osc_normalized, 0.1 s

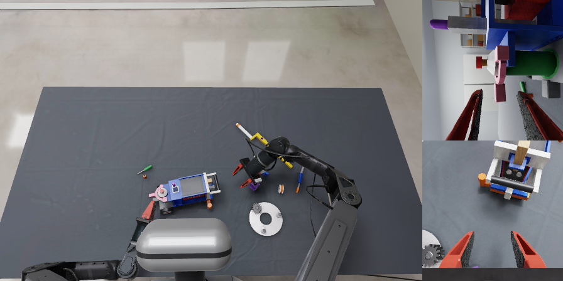R 433 -168 114, -26 55 -79, 89 45 2, 53. L 336 168 120, 95 -28 -11, -11 1 -99, 37. Camera 65 -30 1208, 45 -3 -89, -3 -100 2

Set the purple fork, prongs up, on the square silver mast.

[0.006, -0.037, -0.003, -0.012, -0.014, 0.029, -0.10, 0.000, -0.001, 0.003, 0.000, 0.000, 0.000, 0.23]
